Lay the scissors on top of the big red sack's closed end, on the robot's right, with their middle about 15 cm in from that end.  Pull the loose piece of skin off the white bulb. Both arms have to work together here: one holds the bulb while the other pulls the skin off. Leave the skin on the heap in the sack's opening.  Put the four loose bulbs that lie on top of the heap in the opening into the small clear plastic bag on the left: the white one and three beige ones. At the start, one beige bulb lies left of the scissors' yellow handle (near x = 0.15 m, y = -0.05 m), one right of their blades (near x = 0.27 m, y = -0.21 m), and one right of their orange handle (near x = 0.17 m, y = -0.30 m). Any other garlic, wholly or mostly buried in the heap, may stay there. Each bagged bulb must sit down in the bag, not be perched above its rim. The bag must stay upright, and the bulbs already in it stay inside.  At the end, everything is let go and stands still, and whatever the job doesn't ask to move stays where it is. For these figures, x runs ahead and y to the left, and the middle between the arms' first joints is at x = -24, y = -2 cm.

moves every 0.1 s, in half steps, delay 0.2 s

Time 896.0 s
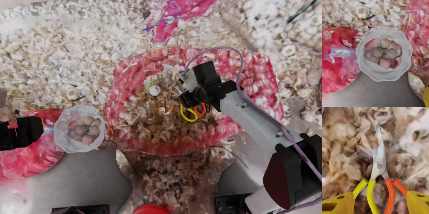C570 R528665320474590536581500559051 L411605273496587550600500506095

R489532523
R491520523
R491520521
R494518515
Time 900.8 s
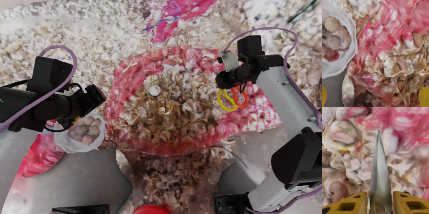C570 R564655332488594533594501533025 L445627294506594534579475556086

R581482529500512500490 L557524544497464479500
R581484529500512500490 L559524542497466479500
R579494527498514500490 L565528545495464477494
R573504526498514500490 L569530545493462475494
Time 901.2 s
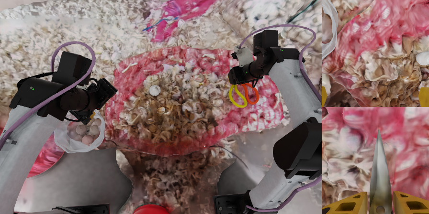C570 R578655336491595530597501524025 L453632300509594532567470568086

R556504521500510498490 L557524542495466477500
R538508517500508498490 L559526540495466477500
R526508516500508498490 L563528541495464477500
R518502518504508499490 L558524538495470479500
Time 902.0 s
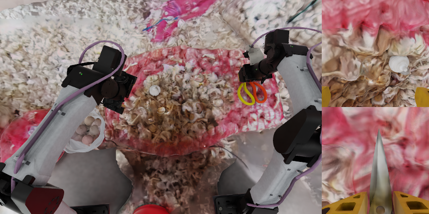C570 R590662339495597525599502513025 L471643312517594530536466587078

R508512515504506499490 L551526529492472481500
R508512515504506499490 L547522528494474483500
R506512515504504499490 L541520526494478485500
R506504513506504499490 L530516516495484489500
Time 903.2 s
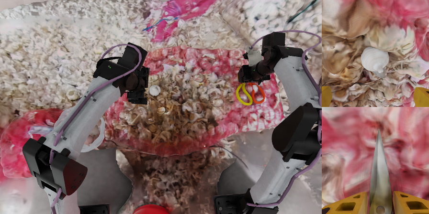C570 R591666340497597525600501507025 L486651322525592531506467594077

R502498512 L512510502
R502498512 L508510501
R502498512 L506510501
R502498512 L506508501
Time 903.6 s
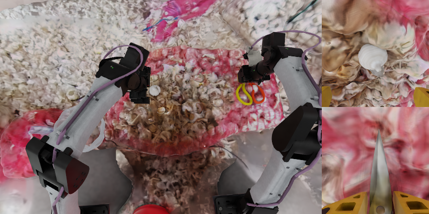C570 R591666340497597525600501507025 L487651323526592531503467594076

R502498512 L506506499
R502498512 L504506499
R502496512 L503506496
R502496512 L501504496
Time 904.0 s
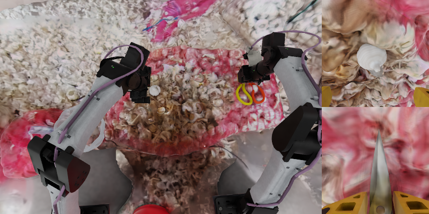C570 R591666340497597525600501507025 L488652323526591531503467594076

R502496512 L501502496
R502498512
R501496508
R500498498
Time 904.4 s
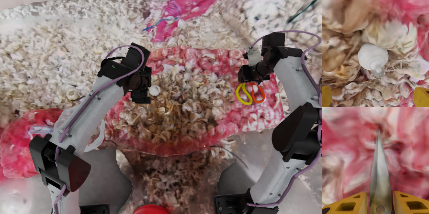C570 R591666341497596527600501507025 L488652323526592530503468595076

R500502488494498501490
R498502486492498501490
R498502486492498501490
R498502486492500501490
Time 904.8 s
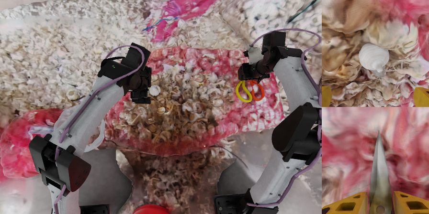C570 R592666344498595531600500507025 L488652323526592530503468595076

R498502488494500501490
R499500490
R501498496
R500496500
R501496504
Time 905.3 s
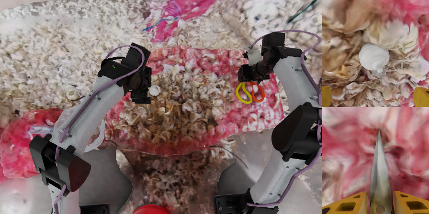C570 R591666342497596527600501507025 L488652323526592530503469595076

R501496504
R501496504
R501496504
R501496504502500498514 L505528509
R501496504502500498514 L510556519
R501496504502500498512 L512562520
L513572520
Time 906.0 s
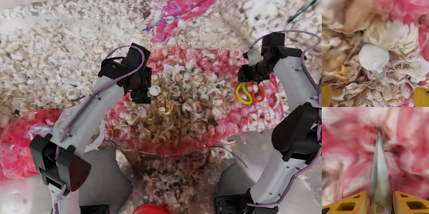C570 R591666342497596527600501507037 L489654324526592530503468595076

L514568518
R501470494 L513556520
R500440486 L512552516
R500438484 L509538511
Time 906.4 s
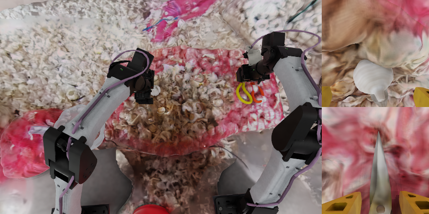C570 R591666342498596527600500507037 L491663327526592529503469595076

R489422478504496503500 L509534509
R476412471506494503500 L509536509
R457416472513482510500 L505530505
R442426478520472517500 L504520503
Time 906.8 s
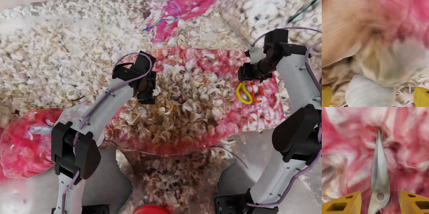C570 R591661340498597526600500507037 L492669329526592529503469595076

R424452482523464523500 L502508502500500500480
R407476488525458527500 L500506500500500500480
R396488494526454530500 L498508498500500502489
R391484500528452530500 L499510496
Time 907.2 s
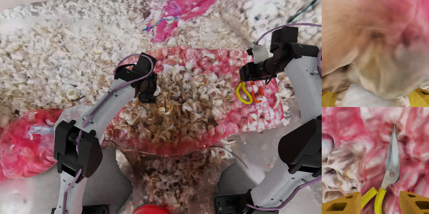C570 R586653336490594532598505517037 L493671329527592530503468595062

R393476504532454531500 L499510496498498502460
R393468504536454533500 L499510496498498502460
R393468502536454533496 L496508497498498502460
R393468500536454533500 L496506497500500502460
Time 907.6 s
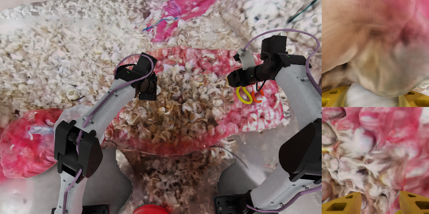C570 R573657335472589535592515537037 L493671329527592530503468595044

R391468500536452533500 L496506497500500502460
R391468498536452533500 L496506497
R390468495536452533500 L496506497
R386466493534452535500 L496506497
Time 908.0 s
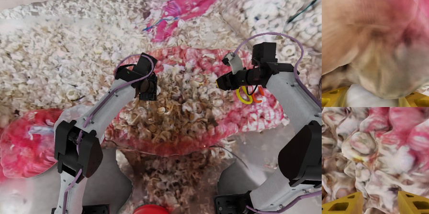C570 R560658334453580537580520557034 L493671329527592530503468595044

R386468489534452535500 L496506497
R386472489534452535500 L496506497
R391484486532452534495 L496504497
R393490484528452534495 L496506497
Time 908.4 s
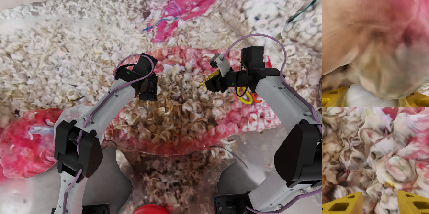C570 R545657334436568536564521574034 L493671329527592530503468595044

R397502482526452534500 L496504497
R400512479524452533500 L496506497
R404514477522452533500 L496506497
R408512476522452533500 L496506497
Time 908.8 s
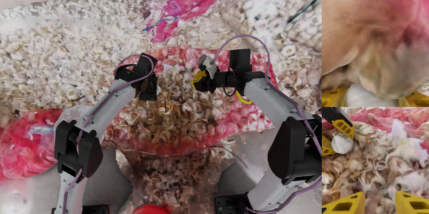C570 R529656333420553528542515590029 L493671329527592530503468595044

R434502479517462526500 L496506497
R440494484519466525500 L496504497
R445486489519468525500 L496504497
R445488489519470525500 L496506497
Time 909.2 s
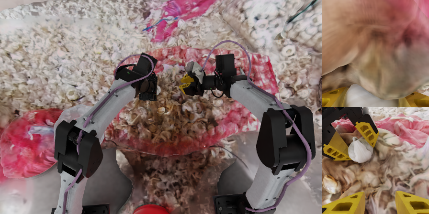C570 R520661331412544518526513596029 L493671329527592530503468595044

R450496485513472522500 L496506497
R456498482508476517500 L496504497
R464494485508478517500 L496504497
R468492486508480515500 L496506497
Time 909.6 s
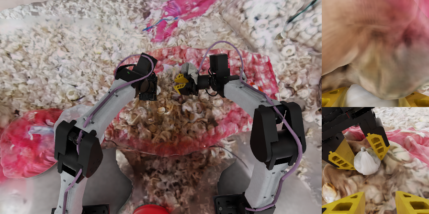C570 R514661331408536511515507599029 L493671329527592530503468595044

R468494484506482515500 L496504497
R468498484504482515500 L496506497
R468500484504482513500 L496504497
R472500484502484512500 L496504497
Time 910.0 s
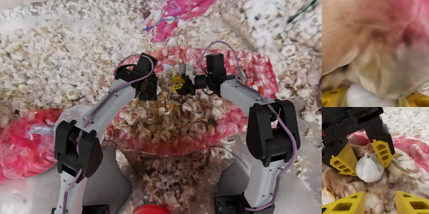C570 R511661331406532507509503600029 L493671329527592530503468595044

R480498485501486510500 L496504497
R484496486499488510500 L496504497
R488494486499490508500 L496504497
R488496484497492508500 L496504497
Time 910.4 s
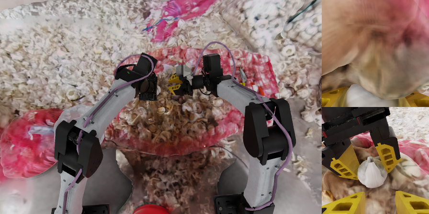C570 R508661331405530505505501600029 L493671329527592530503468595044

R488498484497492508500 L496506497
R490498485497492508500 L496504497
R490502485495492505500 L496504497
R494504487496494503500 L496506497
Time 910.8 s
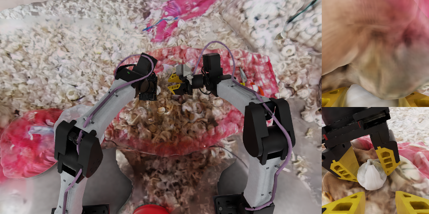C570 R508660331404529504504499600029 L493671329527592530503468595044

R497506492 L496504497
R501504496 L496504497
L496504497
L496506497
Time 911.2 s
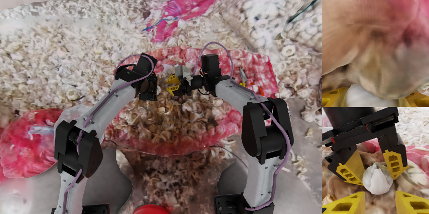C570 R506660329404527500501501600029 L493671329527592530503468595044

L496504497
L496504497
L496506497
L496506497
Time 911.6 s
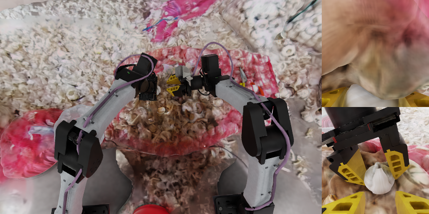C570 R506661329404527500500502600029 L493671329527592530503468595044

R484506502 L496506497
R469508502 L496504497
R459510503 L496504497
R467508504 L496504497
R475508509 L496506497
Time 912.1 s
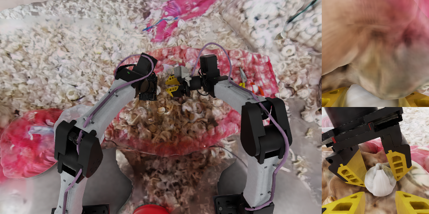C570 R504661328403526499499502600029 L493671329527592530503468595044

R482506512502508498500 L496504497
R482508514502508498500 L496506497
R484508512502508498500 L496506497
R483512508501506496500 L496504497
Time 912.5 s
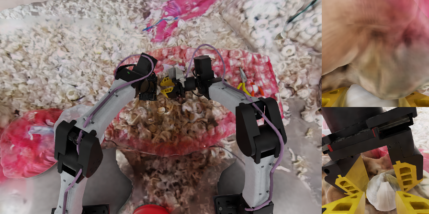C570 R500662328403525498498502600029 L493671329527592530503468595044

R483514506501506496500 L496506497
R483514508501506496500 L496504497
R485510508501506496500 L496504497
R489508509501506496500 L496506497
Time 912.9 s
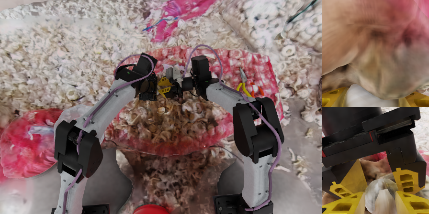C570 R497663328403525498498501600029 L493671329527592530503468595044

R491506507501506496500 L496504497
R493504507 L496506497
R495504507 L496504497
R495504507 L496504497
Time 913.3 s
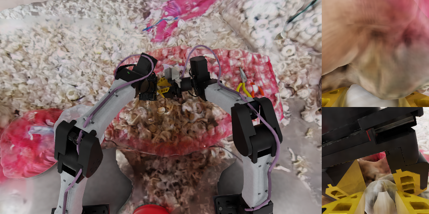C570 R496663328403526499499502600029 L493671329527592530503468595044

R495504507 L496506497
R495504505 L496506497
R496502503 L496504497
R496500501 L496506497
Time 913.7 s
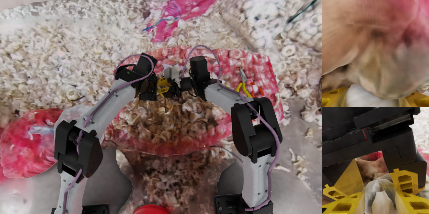C570 R496664329404527500501502600029 L493671329527592530502468595044

R496500497 L496506497
R497500496 L496506497
R497500496 L496506497
R497500496 L496504497
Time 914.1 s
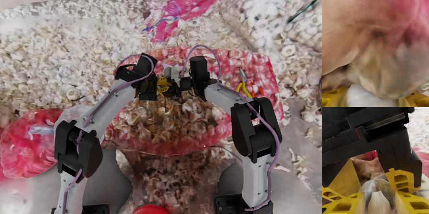C570 R496664329404527502502501600029 L493671329527592530502468595044

R497500496 L496506497
R497500496 L496506497
R497500496 L496504497
R499500496 L496506497
R499500496 L496504497
R499500496 L496504497
R499500496 L496506497
R499500496 L496504497
L496506497
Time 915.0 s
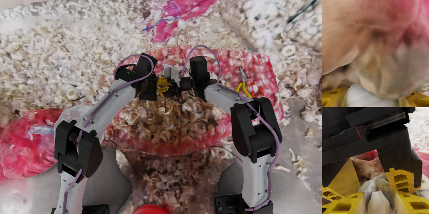C570 R496664329404527502502501600029 L493671329527592530502469595044

L496506497
L496504497
L496504497
R498498498500498502472 L496504497
R498498498498498502472 L496504497
R498498500500498502482 L496504497
R498498500500498502482 L496504497
R498498500500498502482 L496506497
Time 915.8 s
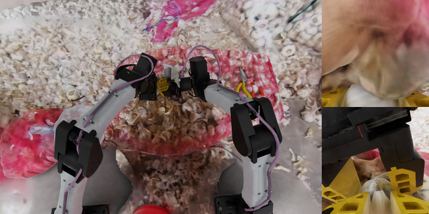C570 R496664329404527502502501600020 L493671329527592530502469595044

L496504497
L496504497
R508496499 L496506497
R518492498 L496504497
R533488498 L496504497
R543484498 L496504497
R549482498 L496506497
R551478497 L496504497
R555476495494500501490 L496504497
R559476496492500501490 L496506497
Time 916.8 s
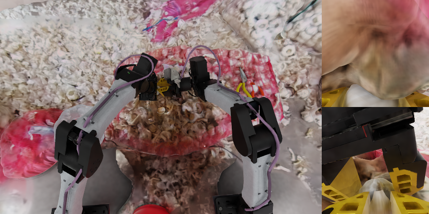C570 R496664329404527501500498600020 L493671329526592530502468595044

R563476496492502501490 L496504497
R561480498492504501490 L496504497
R552472505 L496504497
R541470507502506500490 L496504497
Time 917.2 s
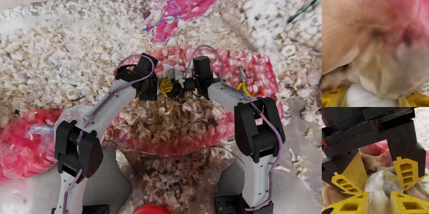C570 R500664327404527498498502600020 L493671329526592530502468595044

R539468513504506499490 L496504497
R536466515506508499490 L496504497
R534464519508508499490 L496504497
R534462521508508499490 L496504497
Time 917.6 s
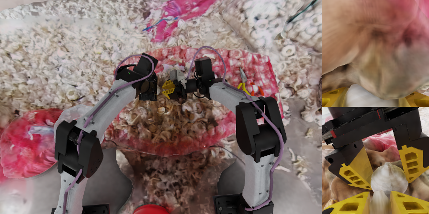C570 R502665326404527495497505600020 L493671329526592530502468595044

R534462521508508499490 L496504497
R528464520508508499490 L496504497
R516474514508506501490 L496504497
R503488506 L496504497
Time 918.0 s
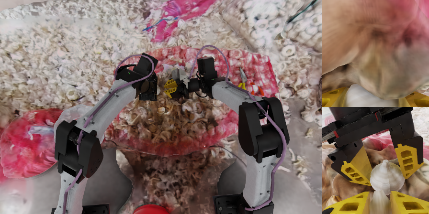C570 R505663327404527497499504600020 L493671329526592530502468595044

R498504502 L496504497
R498510500 L496504497
R498510500 L496504497
R498510500 L496504497
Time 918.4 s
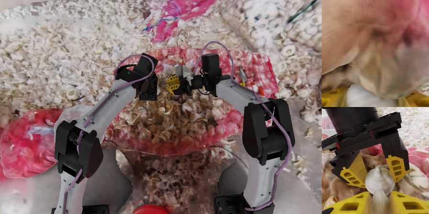C570 R506659328403526500500500600020 L493671329526592530502468595044

R498512498 L496504497
R500512498 L496504497
R500510500 L496504497
R502508502 L496504497
